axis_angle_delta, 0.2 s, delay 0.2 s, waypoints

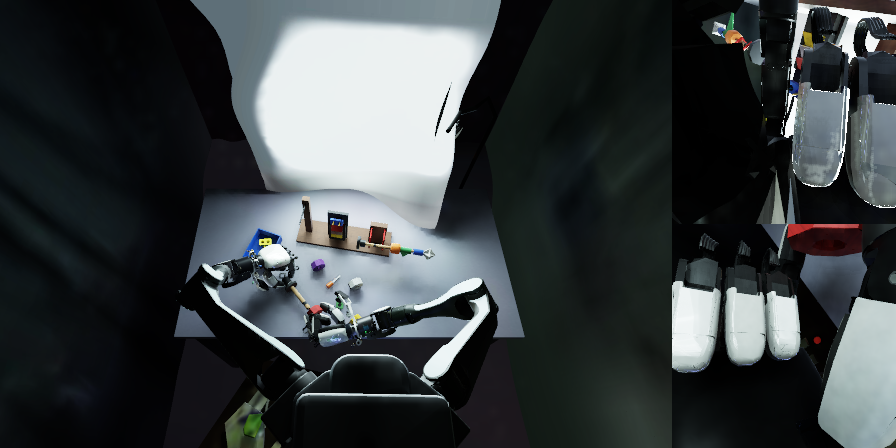R 245 138 49, 48 46 -74, 67 -74 -3, 44, tips 42 111 74, 46 40 80, 22 79 11, 36 77 -2, 48 77 -19. L 362 249 25, -40 -49 -77, 75 -66 3, 25, tips 21 -98 80, 21 -47 81, 16 -73 18, 32 -72 8, 49 -71 -4. Camera -127 50 1248, 51 3 -86, 6 -100 0

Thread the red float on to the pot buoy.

right position: -0.4 0.4 -1.2; rotation: 0.00 -1.00 0.06 2.8; gripper: 2.7; thumb: 0.0 0.0 0.0
left position: 0.0 -0.1 0.0; rotation: 0.98 -0.16 0.12 0.3; gripper: 1.0; thumb: -0.1 0.0 0.0
